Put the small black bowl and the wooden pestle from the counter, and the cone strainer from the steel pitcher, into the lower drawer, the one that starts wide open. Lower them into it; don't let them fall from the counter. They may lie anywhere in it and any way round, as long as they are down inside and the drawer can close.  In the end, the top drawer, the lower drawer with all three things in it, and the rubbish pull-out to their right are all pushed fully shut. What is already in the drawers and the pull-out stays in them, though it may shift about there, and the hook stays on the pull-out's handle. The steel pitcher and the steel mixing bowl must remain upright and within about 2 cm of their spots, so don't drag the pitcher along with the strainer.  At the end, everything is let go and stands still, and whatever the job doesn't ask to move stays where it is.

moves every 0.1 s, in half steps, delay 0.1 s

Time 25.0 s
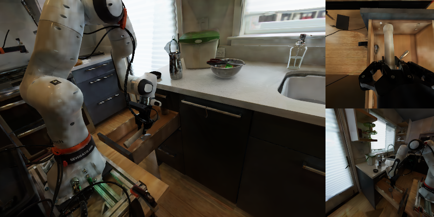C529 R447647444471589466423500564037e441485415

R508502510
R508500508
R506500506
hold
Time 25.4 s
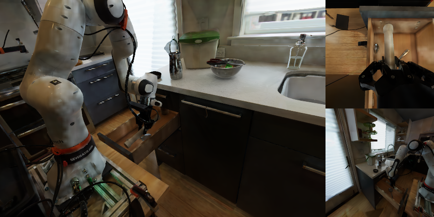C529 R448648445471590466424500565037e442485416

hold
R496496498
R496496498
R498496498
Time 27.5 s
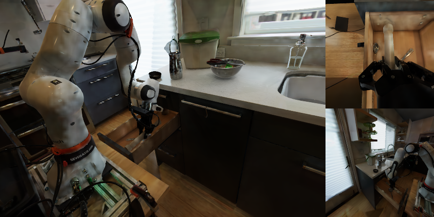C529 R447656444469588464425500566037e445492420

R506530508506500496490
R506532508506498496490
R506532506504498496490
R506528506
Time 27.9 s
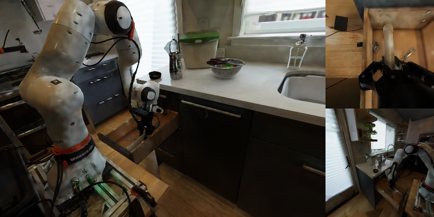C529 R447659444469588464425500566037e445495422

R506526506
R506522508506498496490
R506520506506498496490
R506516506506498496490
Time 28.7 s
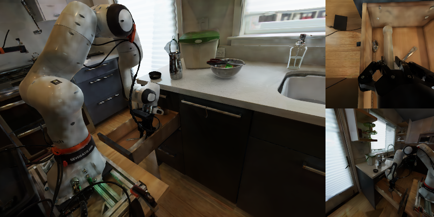C529 R448661445469588465425500566051e446497423

R502510500
R502508500
R500504498
hold
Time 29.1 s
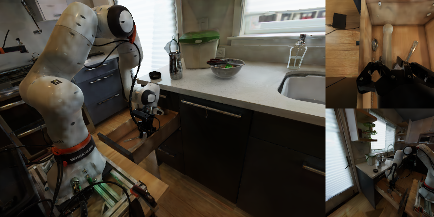C529 R448663445470589466425500566054e446497423

hold
hold
hold
hold
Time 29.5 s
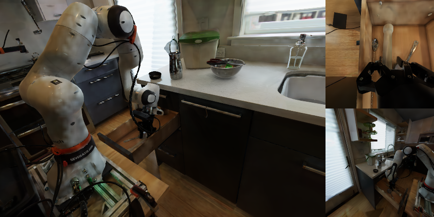C529 R448663445470589466425500566054e446497423

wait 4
R500482500
R500468500
R502426502
R500388500
R500352498502500498532
R500330496504498496532
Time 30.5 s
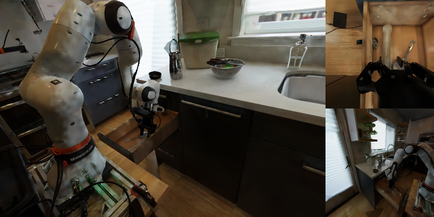C529 R450654448471590467425500566056e444490418

R502320494512496492529
R504320494520494491521
R506324492528492489512
R508328492532490487500
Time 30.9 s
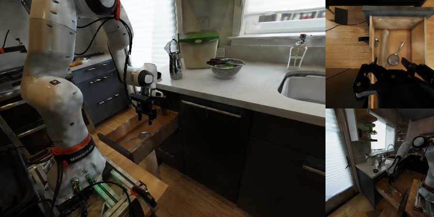C529 R454634452476594474423498564083e437476407

R508330494535492485500
R508334500537492485500
R508338504539494483500
R510342506541494483500
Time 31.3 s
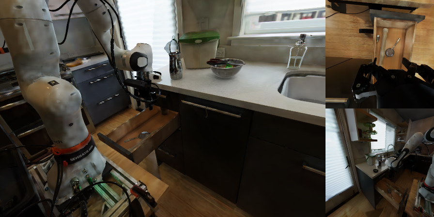C529 R458610454485598489420495559085e424463390

R516346511543494483500
R520350513543494483500
R527354517543494485500
R535358521543494485500
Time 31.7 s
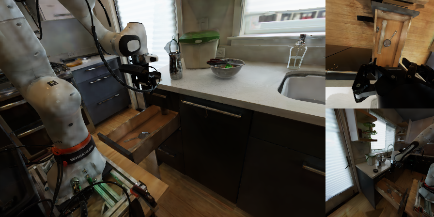C529 R463588459494600508417491555085e410457373

R541364527545494485500
R545368534544494487500
R549372540542492487500
R551374546542492487500
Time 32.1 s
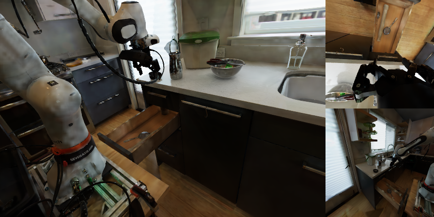C529 R473565463504595530414487550085e402457360

R556374554542492487500
R560374560542492487500
R562380570539492485500
R563388578537492485500
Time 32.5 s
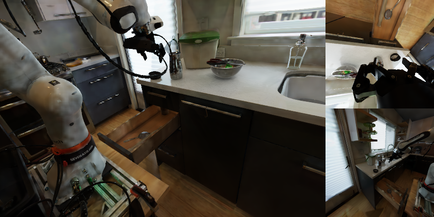C529 R484546470511587549411486544085e401457355

R561400596535494485500
R564412608533494483500
R555440604526496487500
R543464589518496491500
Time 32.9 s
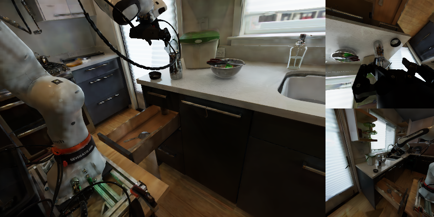C529 R491532480517577561409488540085e404457356

R534480571514496494500
R526486557510498496500
R520486547510498496500
R517488541508498496500
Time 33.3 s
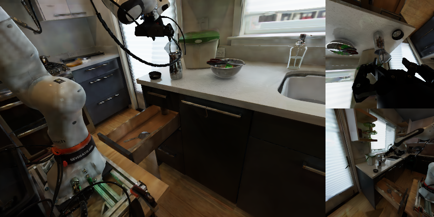C529 R496529489520573566408490539085e409457361

R513488536508498498500
R511490534508498498500
R511490532508498498500
R511490532508498498500
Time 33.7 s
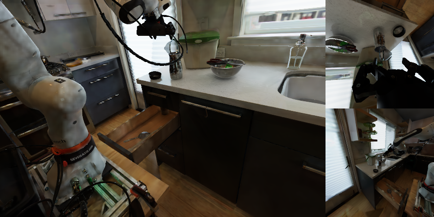C529 R498527492521571568408491538085e410457364

R509492528
R505494522
R503496518
R501498516
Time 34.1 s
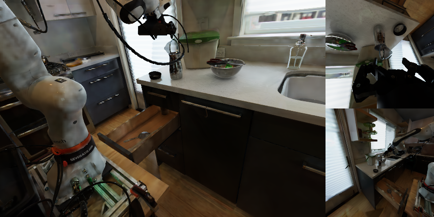C529 R499527494521570568408491538085e411457365

R501498516
R501498516
R502498514
R502500510
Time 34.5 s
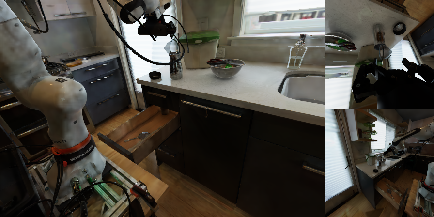C529 R499526495521569570408490537085e412457366

R502500506
hold
hold
hold
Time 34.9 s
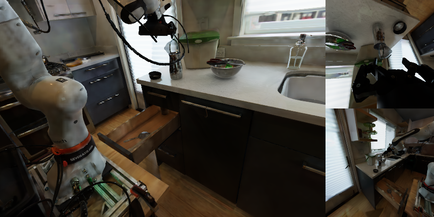C529 R499526496521569570408490537085e412457367

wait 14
R500506504
R502512512500502500500
R507532534500504502500
R512550554
R518564569498504500500
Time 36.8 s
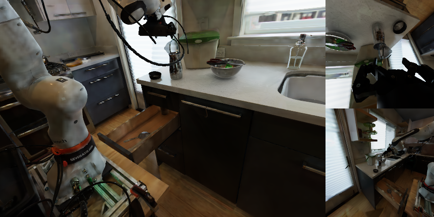C529 R499528498521568570408489538085e413457369

R523566577498504500500
R528560573
R528552569
R522534551
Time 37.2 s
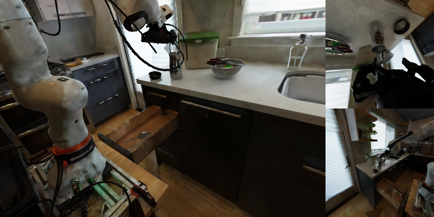C529 R501538506521569569409488540085e417459378

R521526545
R517522541
R515522539
R511518532
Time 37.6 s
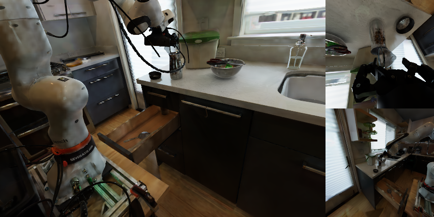C529 R503541510521569569409488540085e419460384

R511518530
R511516528
R511516528
R511516528
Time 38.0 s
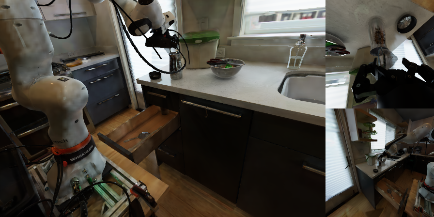C529 R503543512521569569409489540085e420461387

R509516528
R509514524
R509512522
R507510518
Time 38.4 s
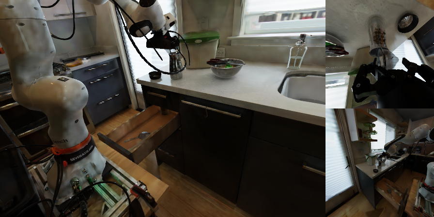C529 R504545514521569569409489540085e421462389

R507506516
R506504514
R506504512
R504504512
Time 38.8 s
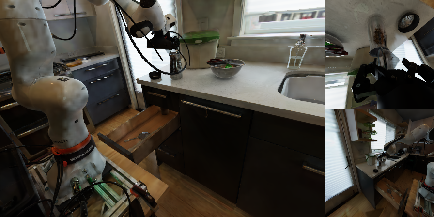C529 R504545515521569569409489540085e422462390

R504504512
R504504510500502498460
R506504506500502498460
R504502504500502500460
R504500500500500500460
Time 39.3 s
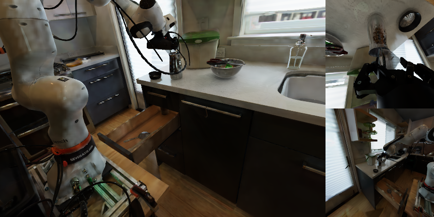C529 R505546517523569569409490540072e422463391

R502502498500500502460
R500502498500500502460
R498502498500500502460
hold
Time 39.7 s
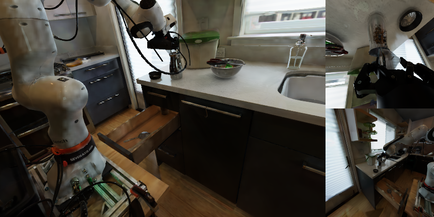C529 R505546517523569569409489540072e422463392

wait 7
R498494500
R498488502
R500466506
R502446508
R504416512
R504394512
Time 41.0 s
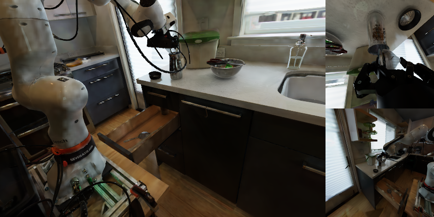C529 R505542519522569569409489540072e422463391

R504372514
R503358516
R503350518
R503348520
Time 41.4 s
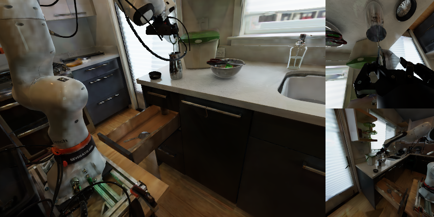C529 R506524522522569569409489539072e421461388

R500360514
R496372508496504500490
R475418483490506504490
R455458458484508507490
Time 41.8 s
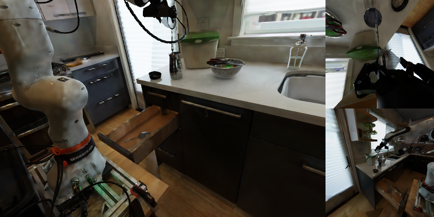C529 R504506524521570569409489539072e420461385

R459484457486506506490
R450504446488504508490
R440520438488504510490
R428530426486504512490
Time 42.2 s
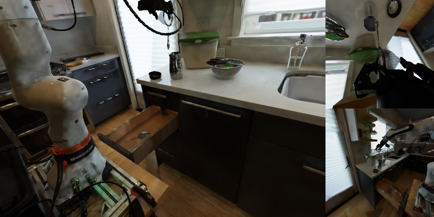C529 R499506519518575563410487541072e418459381

R438522438488504510490
R434520434488502510490
R432524430488502510490
R427530422486502510490
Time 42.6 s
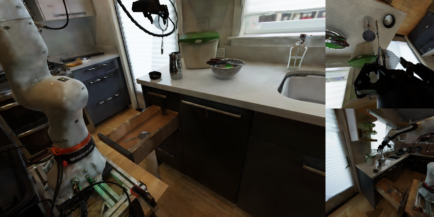C529 R492510513514579559411485542072e416458376

R442522436490504508490
R440526434488504508490
R438532432486504508490
R434540428484504507490
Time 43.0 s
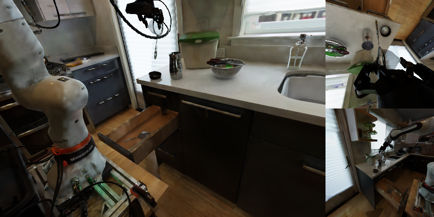C529 R483515504509584553412482543072e413457369

R432548428482504509490
R434554428482504509490
R440556430482506507490
R446562436482506507490
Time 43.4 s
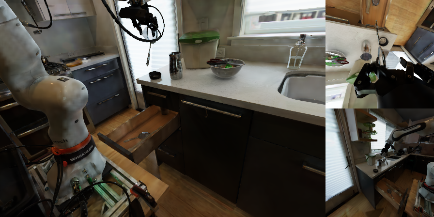C529 R475522497504589546413480545072e410457365

R448568438480506505490
R452570442480506505490
R458574447480508505490
R462578451480508505490
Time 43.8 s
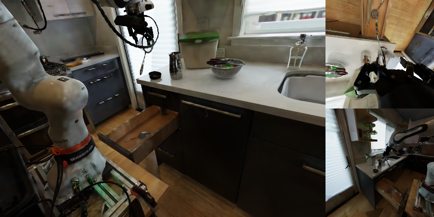C529 R466535490498593536415480548072e409457363

R466580453480508503490
R477556465486506502490
R479560469486506502490
R481566471484506501490
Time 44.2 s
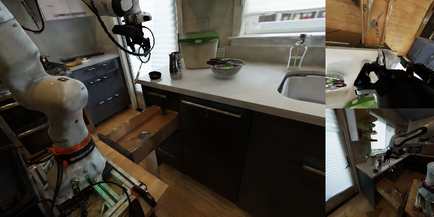C529 R461545486495596529416480551072e409457364

R477578469480506501490
R483562475484506499490
R483564475484506499490
R481568473482506501490
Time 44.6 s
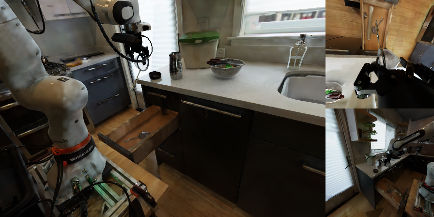C529 R457556482492597521417482553072e410457367

R477578471480506501490
R485560475484506499490
R483564477484506499490
R483566475484506499490
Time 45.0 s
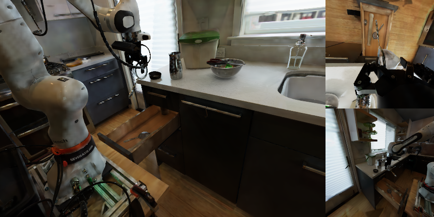C529 R453567479489599513419483556072e411457371

R479578473482506499490
R485560479484506497490
R485564481484506497490
R485570481484506497490
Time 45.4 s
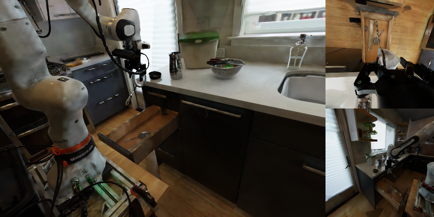C529 R449577476486599504420486559072e413458377

R481580479482506497490
R487564484488504496490
R488568488488504496490
R488572488488506496490
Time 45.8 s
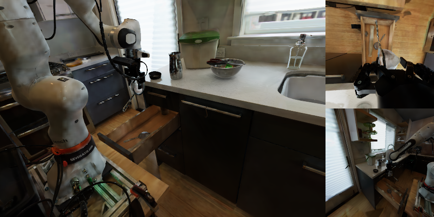C529 R446587473483598497421488561072e415459382

R486584488488506496490
R492566492492506494490
R492572494492506494490
R492576496490506494490
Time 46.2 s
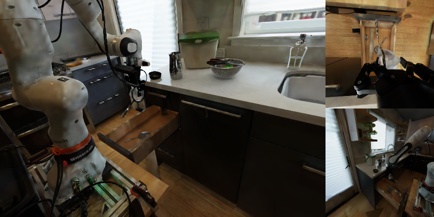C529 R443599470481598490423491563072e418462390

R490586496490506496490
R494566500492504494490
R496572504494506494490
R498576508494506494490
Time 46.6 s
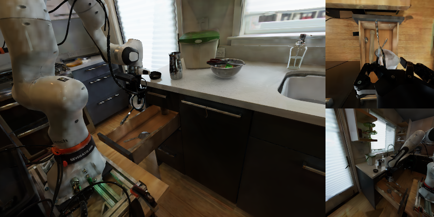C529 R441610468479597485424494565072e421465397

R498586508494506494490
R500568512494506494490
R500572514494506494490
R501578516496508494490
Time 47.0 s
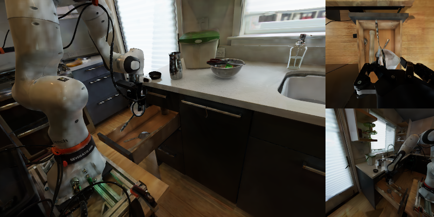C529 R440620466479596482426496567072e423469404

R501582516496508494490
R502570514496506494490
R501564516498506494490
R501556518498504496490
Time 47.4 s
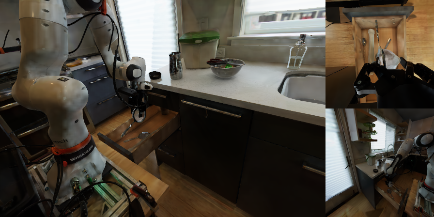C529 R440632466478595479427498569072e427476412

R501548518500504496490
R501542518
R501534516500504496490
R501528516500506496490
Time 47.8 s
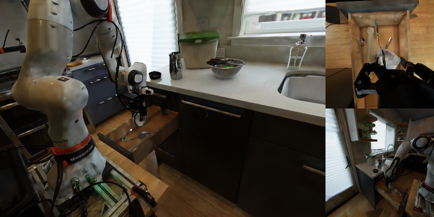C529 R439639466477595477428499569072e429480417

R501522516502506496490
R503520516502504496490
R503520516502504496490
R503520516502504496490
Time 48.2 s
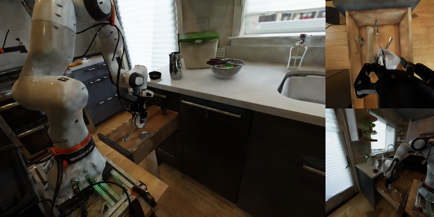C529 R439642466477594476428500569072e430483419

R503516516502504496490
R504510514504504496490
R504504514504504496490
R504500514504504496490
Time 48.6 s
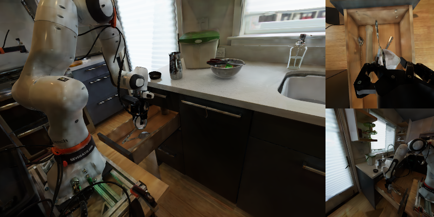C529 R439644466476594476428500570072e430484421

R504498514504504494490
R504498514504504494490
R502498510
R502498504
